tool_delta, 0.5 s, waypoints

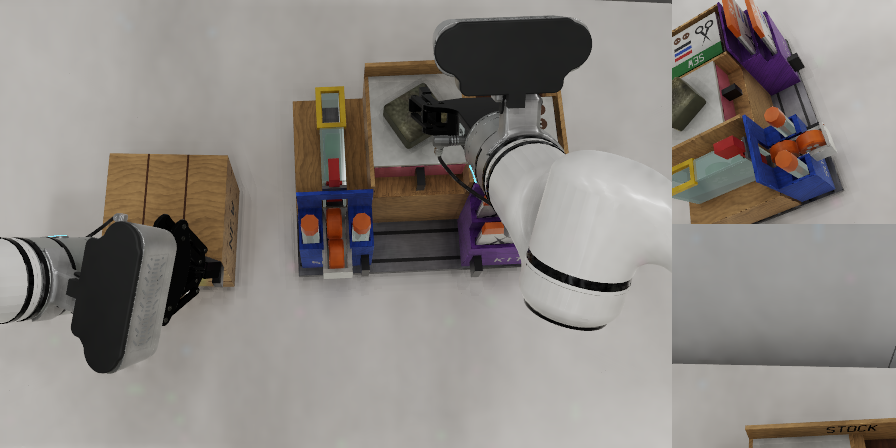R 113 713 322, -6 78 63, 100 4 5, 61. L -114 761 182, 51 83 24, -21 39 -90, 0. Camera 905, 0 96 28, 100 0 0

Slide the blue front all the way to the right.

R500500500500500500501 L515493560499493487500
